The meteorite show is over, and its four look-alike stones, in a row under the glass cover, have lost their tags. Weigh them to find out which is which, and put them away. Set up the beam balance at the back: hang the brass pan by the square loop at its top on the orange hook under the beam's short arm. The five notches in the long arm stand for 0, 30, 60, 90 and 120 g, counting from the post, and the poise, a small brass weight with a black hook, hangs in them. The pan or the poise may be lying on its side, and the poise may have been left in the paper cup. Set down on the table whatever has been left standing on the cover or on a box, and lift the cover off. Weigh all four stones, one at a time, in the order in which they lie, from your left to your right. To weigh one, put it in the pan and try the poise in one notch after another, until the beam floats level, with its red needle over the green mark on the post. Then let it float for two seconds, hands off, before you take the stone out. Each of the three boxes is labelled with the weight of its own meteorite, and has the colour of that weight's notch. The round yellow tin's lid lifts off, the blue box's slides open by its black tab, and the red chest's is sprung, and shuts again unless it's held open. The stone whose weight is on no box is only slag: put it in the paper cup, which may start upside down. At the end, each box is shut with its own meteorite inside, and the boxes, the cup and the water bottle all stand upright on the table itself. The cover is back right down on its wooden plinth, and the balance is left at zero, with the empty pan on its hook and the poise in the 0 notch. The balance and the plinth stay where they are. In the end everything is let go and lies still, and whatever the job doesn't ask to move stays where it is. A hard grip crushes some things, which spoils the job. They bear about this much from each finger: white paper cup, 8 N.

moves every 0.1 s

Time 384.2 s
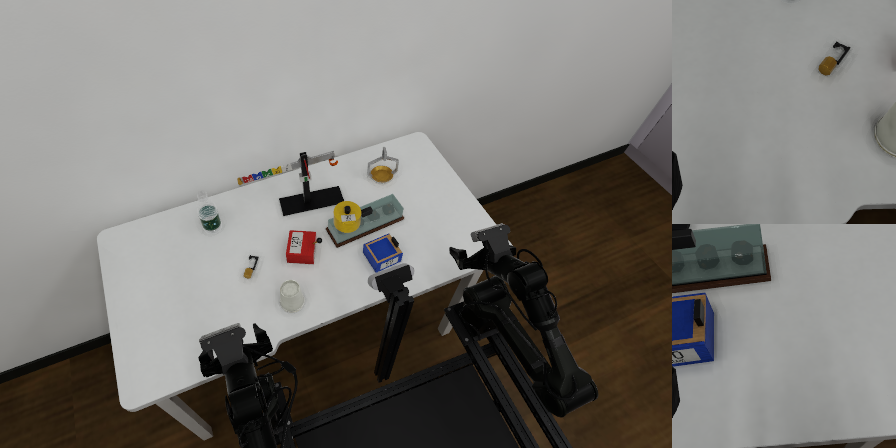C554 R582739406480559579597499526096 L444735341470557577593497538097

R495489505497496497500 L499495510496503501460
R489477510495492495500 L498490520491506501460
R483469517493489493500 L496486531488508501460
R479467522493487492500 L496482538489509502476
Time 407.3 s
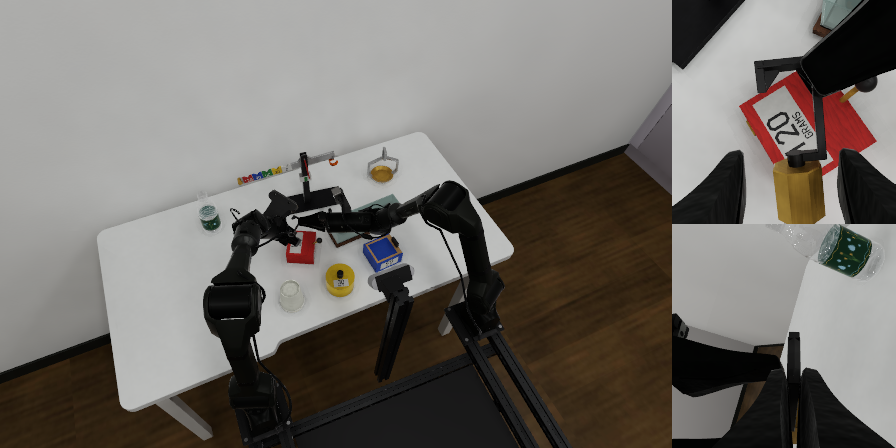C554 R471752436403520515525590536005 L464755423528582550581506442039

R500492501500501503496 L499504499
R500493501500501503496 L499504499
R500494501 L495494493
R500495501 L491484487
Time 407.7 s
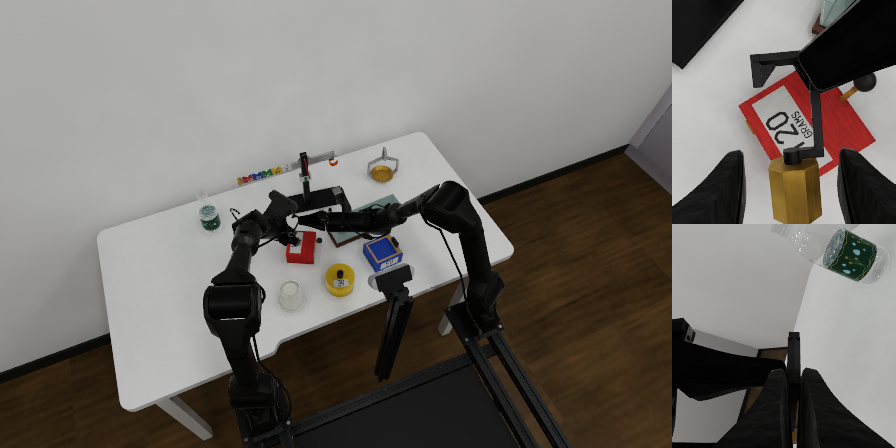C554 R471751436403519516523591536005 L464754423529582549581506442039

R500497500 L490477482
R500498500 L488474481
L492483486
L495492492
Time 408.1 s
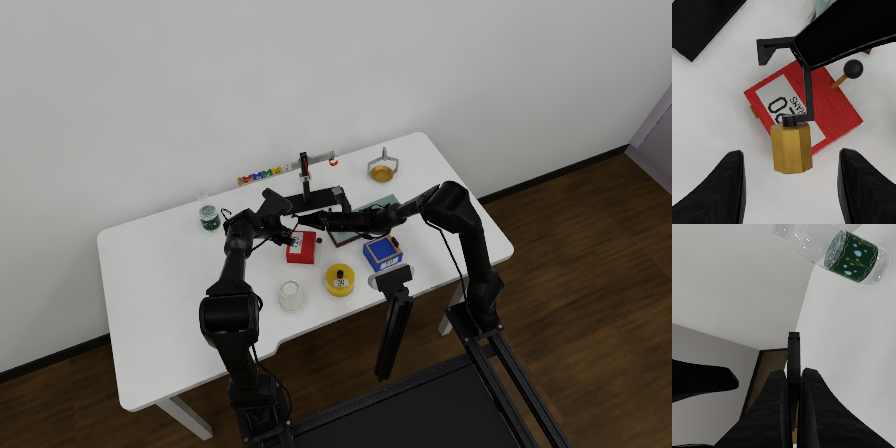C554 R471751436403518516523591535005 L462747418529582549581506442039

L497497496
L498498497
L498498498
L498498498
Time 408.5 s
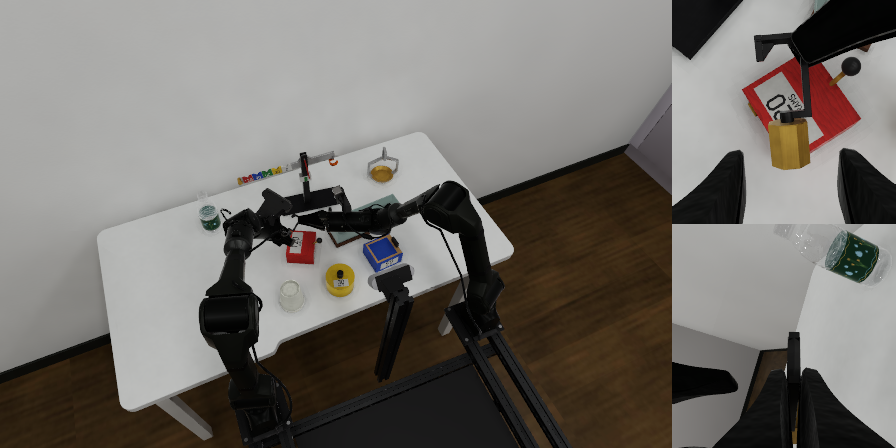C554 R471750436403518516523591536005 L461747418529582549581506442039

L498498498
L498499499
hold
hold
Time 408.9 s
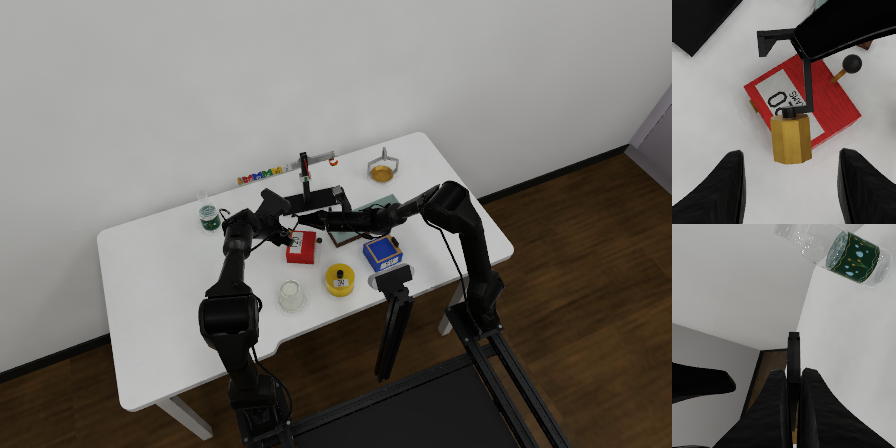C554 R471750436403518516523591536005 L461747417529583549581506442039

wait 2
L488500500501496504500
L475500500501492507500
L462502499502488510540
L455504499503485512540
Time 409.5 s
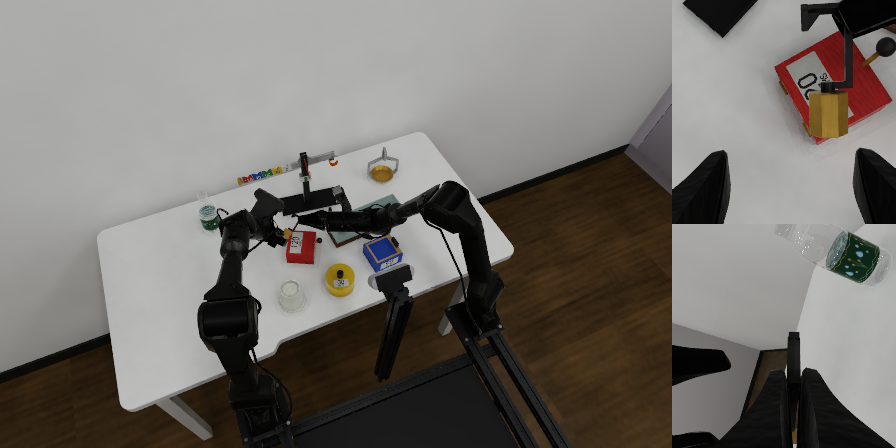C554 R471750436403518516523591536005 L454746417518584551585513449063

L462505499503487510528
L461504499504487510509
L459503498505486510500
L463502499505488509500
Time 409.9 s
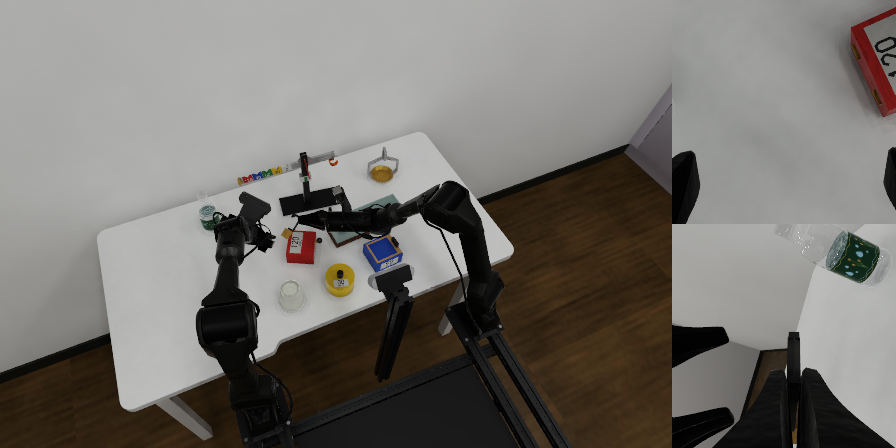C554 R471750436403518516523591536005 L441748416501583555589524462081

R491505500502499496496 L462501498506488510500
R481511500505498492496 L460499498507488511500
R479512501505498492496 L465499498507490510500
R477521502507498487496 L463497497509490511500
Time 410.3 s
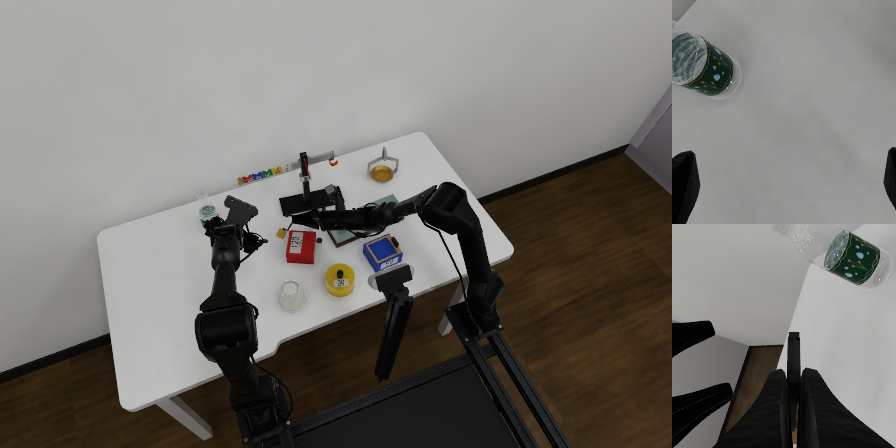C554 R466751436404522516526588540005 L430748416484579559590536475081

R476528503509499483496 L461495496511491512500
R481526504507500484496 L469495497510493510500
R483526506509501483496 L473495496513497509500
R483526509511502482496 L475495495516501509500
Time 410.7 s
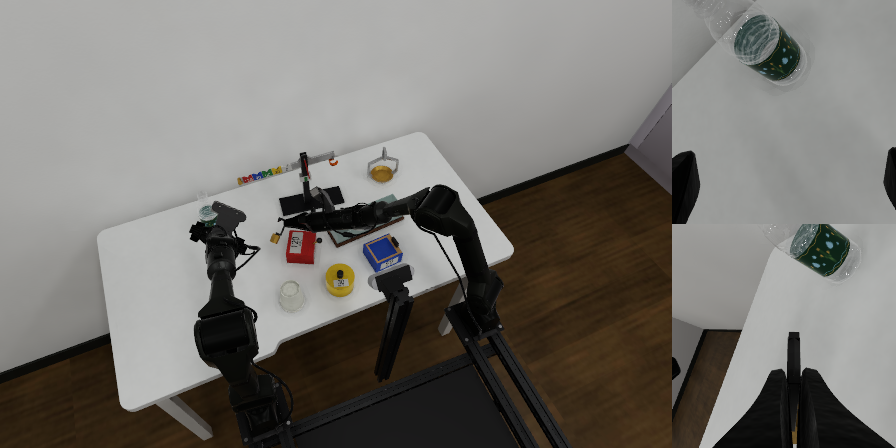C554 R460757437408536518540578548005 L419747414471569566586549487081

R483526514513503480496 L486499491519506508500
R485524516515505479496 L497502489520511507500
R489520520515507479496 L517508487517516501500
R491517522516508480496 L531513486513520496500
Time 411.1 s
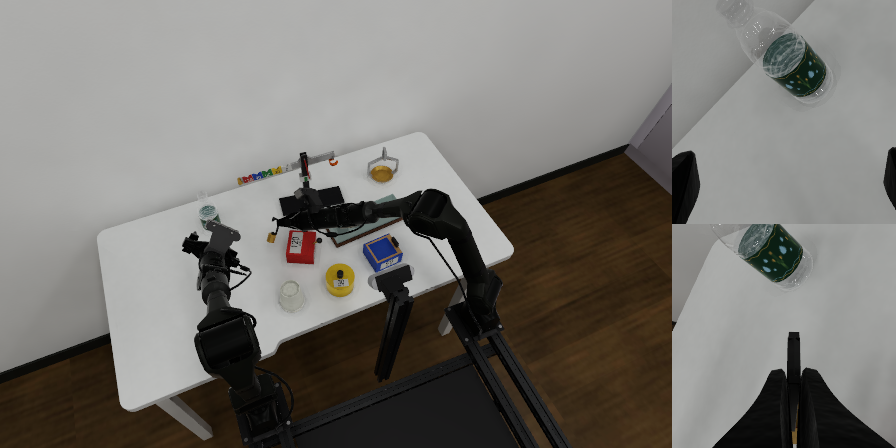C554 R454761442418550529557561556005 L416750410474554580582556489081

R495513518511506486496 L529510491508516494500
R498510518511506487496 L533513490503515492500
R499508519511507487496 L535515488500514490500
R499506518511506488496 L534516488499513490500
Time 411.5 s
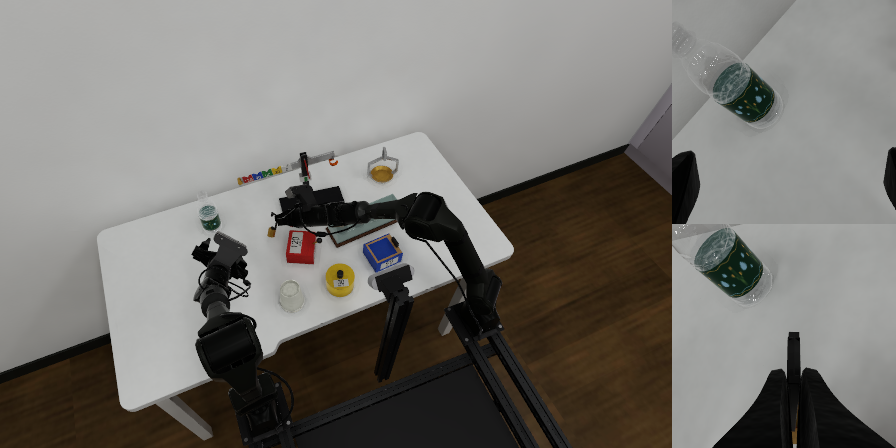C554 R453762447427556540567546558005 L425754406491552585583550478081

R501504519512507488496 L536519485497513488500
R502502520512508487496 L538520482496514487500
R503502519511509488496 L535519483496512488500
R504499520511510488496 L536519480494512488500
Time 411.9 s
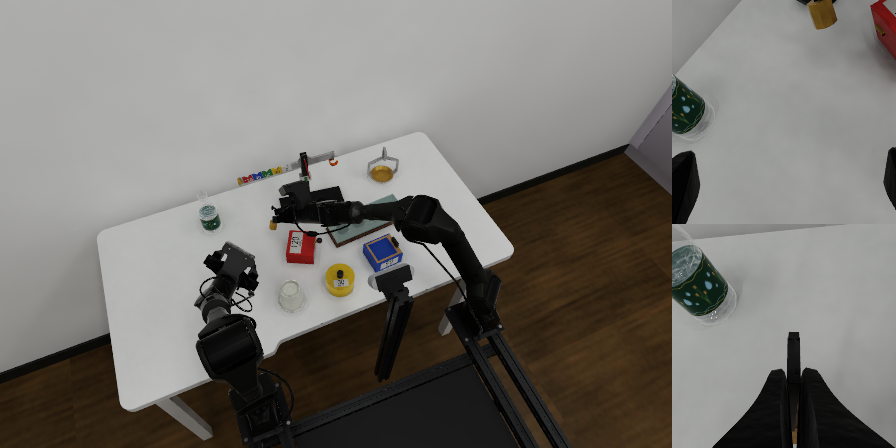C554 R453761452437558552576531557005 L434759401508556582585540465081

R506497521512511488496 L537520478493512487500
R506496520511510489496 L534518479493511488500
R508492522512512489496 L535519477492511487500
R510489523513513489496 L537519475490511487500
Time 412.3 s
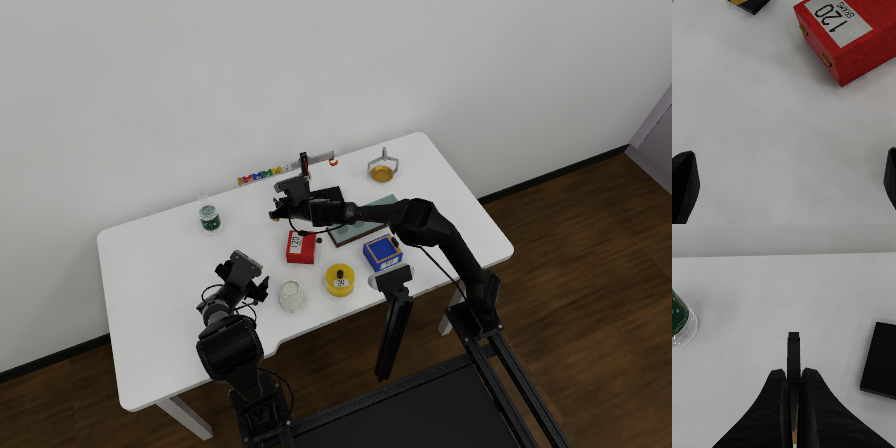C554 R454758457449557564584518552005 L443763395523561576584527453081

R510490521512512491496 L533517477491510488500
R512487521512513491496 L534518474490511488500
R513484522512514492496 L535518473489511488500
R513485520511514493496 L533517474489510488500
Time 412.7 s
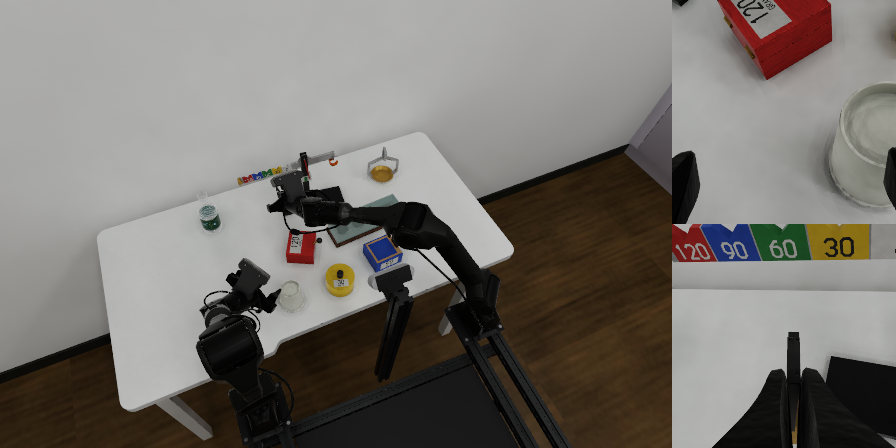C554 R457752462461553575590506543005 L451767388536565567581515443081

R514484520510514494496 L528515478491508490500
R514485519509513495496 L523513482492507491500
R513487518509513496496 L520512485493506492500
R512489515508511496496 L519510486494505493500
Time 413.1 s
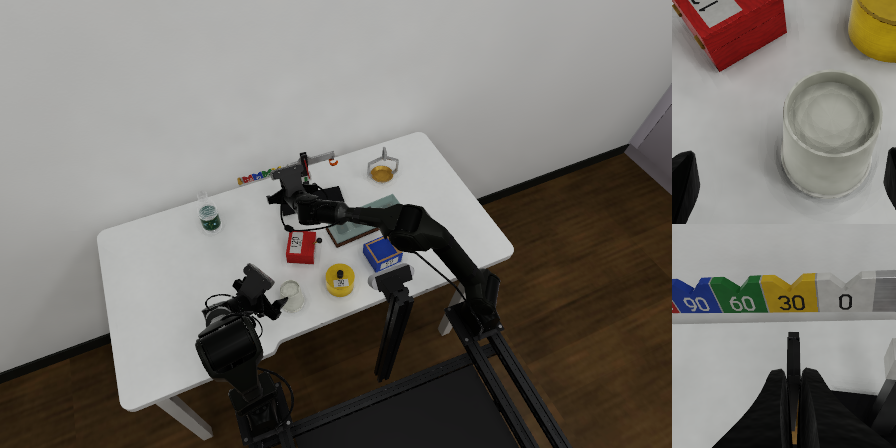C554 R459746467471547583595500532005 L456770383543566561578507438081

R510492512507509497496 L516509488495504494500
R509494510505507497496 L514507491496503495500
R508494510505507498496 L511506493497503495500
R508495510505507498496 L510505493497502495500
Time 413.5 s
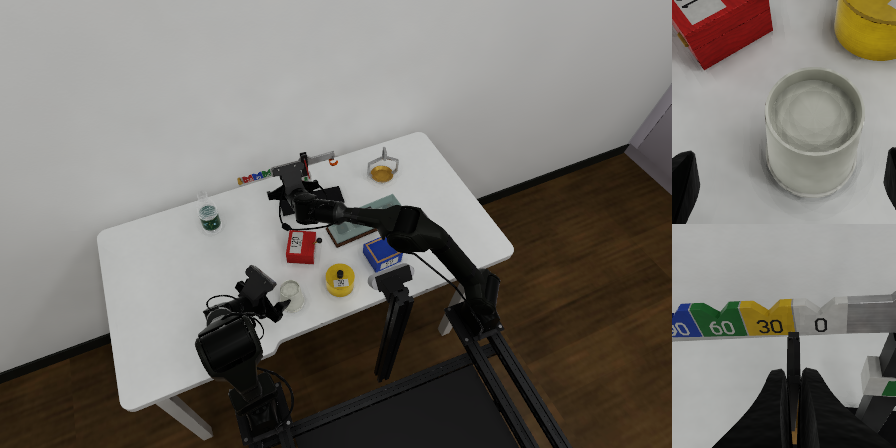C554 R461744469477545586596498527005 L457770382545567560578505437081

R508495511505507498496 L509505494497502496500
R508495510505507498496 L509505494497502496500
R507495509504506498496 L507504495498502497500
R506497508504505499496 L505502497
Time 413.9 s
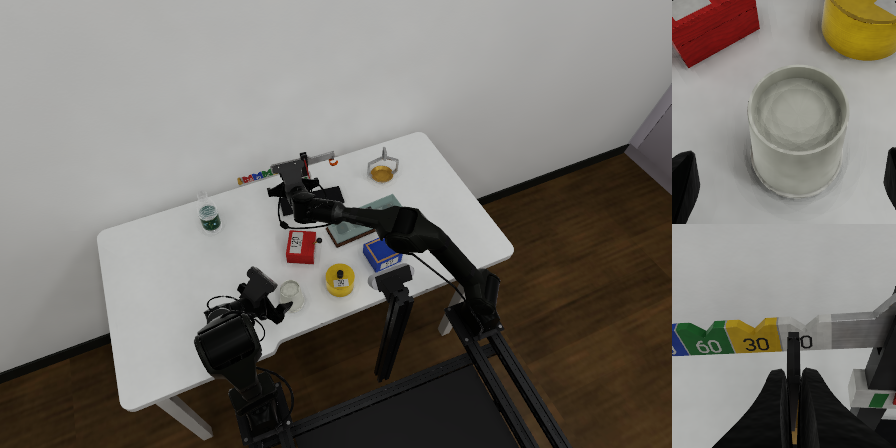C554 R462742470480542588597497523005 L459771381547566558577501436081

R505499506503504499496 L503501498
R505501505503504498496
R505501505502503498496
R505501505502503498496
